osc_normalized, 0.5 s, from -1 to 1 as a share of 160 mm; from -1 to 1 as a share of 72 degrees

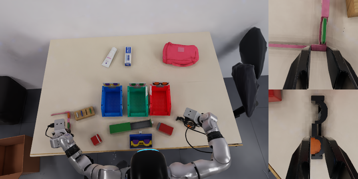R 272 -268 58, 15 30 -94, 89 -46 -1, 17. L 229 417 28, 48 10 -87, 19 -98 -1, 21. Camera 33 38 1035, 41 0 -91, 0 -100 0

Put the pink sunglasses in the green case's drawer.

[0.000, 0.000, 0.000, 0.000, 0.000, 0.000, 0.60, 0.001, 0.002, 0.001, -0.002, 0.001, -0.002, 1.00]
